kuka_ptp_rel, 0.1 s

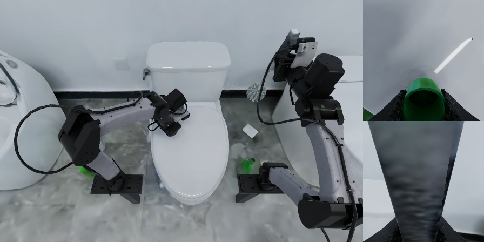R joints -1 51 63 -19 -8 -2, 320 -294 800, 99 12 -12, 12 -99 1, 26. L joints -47 88 63 -52 1 0, 208 79 488, 13 -17 -98, -75 -66 2, 34. Camera -195 38 1228, 52 0 -85, 0 -100 0

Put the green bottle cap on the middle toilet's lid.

R: PTP_REL {A1 0.14, A2 -0.05, A3 -0.03, A4 0.00, A5 0.14, A6 0.02}
R: GRIP(0.0)
L: PTP_REL {A1 0.04, A2 0.32, A3 -1.04, A4 1.35, A5 0.04, A6 0.17}
L: GRIP(0.0)
